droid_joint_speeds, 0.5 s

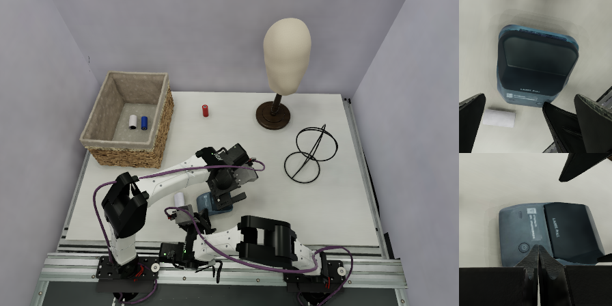R joints 86 124 76 -35 79 56, 183 61 57, 98 -3 -20, 6 -90 44, 0. L joints -52 109 89 -59 2 14, 231 15 88, 9 -17 -98, -92 -40 -2, 93. Camera -134 -28 991, 51 1 -86, 2 -100 0

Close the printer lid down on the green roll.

[0.00, 0.00, 0.00, 0.00, 0.00, 0.00, 1.00, 0.01, 0.02, -0.10, 0.11, 0.02, 0.14, 0.11]
